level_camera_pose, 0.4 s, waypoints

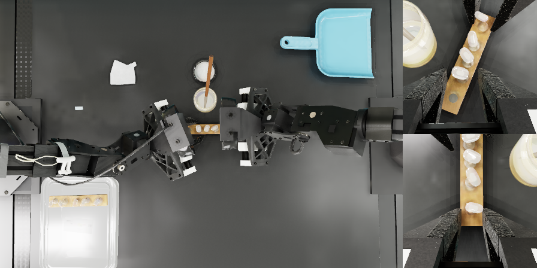R 54 764 36, -54 84 0, -1 0 100, 20. L -21 746 31, 68 68 28, 39 -1 -92, 27. Camera 778, -1 100 3, 100 1 0
R513691259446584500499500600020 L495687258568568528539499408027

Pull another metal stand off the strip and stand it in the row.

R514691259446584500499500600000 L496689258568568528539499408027
